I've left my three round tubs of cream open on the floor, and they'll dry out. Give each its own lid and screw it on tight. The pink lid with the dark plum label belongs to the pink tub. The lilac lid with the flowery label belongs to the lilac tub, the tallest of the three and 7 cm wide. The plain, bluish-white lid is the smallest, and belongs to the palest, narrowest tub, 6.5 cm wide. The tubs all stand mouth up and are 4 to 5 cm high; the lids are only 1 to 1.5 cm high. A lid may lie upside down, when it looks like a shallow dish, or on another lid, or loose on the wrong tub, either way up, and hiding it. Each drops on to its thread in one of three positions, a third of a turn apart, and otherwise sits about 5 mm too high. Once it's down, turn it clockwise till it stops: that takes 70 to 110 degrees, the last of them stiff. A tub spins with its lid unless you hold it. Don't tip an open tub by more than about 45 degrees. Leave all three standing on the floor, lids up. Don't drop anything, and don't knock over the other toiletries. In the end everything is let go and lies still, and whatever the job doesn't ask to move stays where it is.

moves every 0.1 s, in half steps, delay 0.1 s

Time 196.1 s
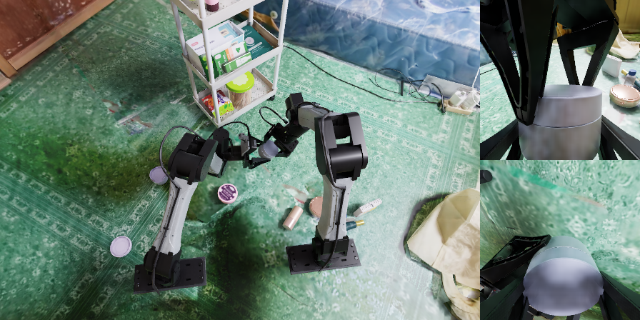C562 R517722378452588504570541441064 L517727378599511507507507400064

L505498504510496500490
L506498501506498501490
L506500501
R500500500491514501490 L506500501506498501490
R500500500484528502490 L506500501506498501490
R500500500478540504490 L506500501506498501490
R500500500471552504490 L506500501506498501490
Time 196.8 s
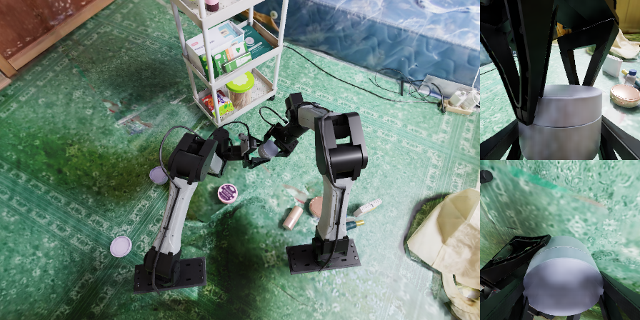C562 R517722378452588504570541442064 L517727378599510508507507400064

R500500500500500500490 L505500504508498501490
R500500500500500500490 L506498505510496500490
L507498507511494502490
L507498507510496500490
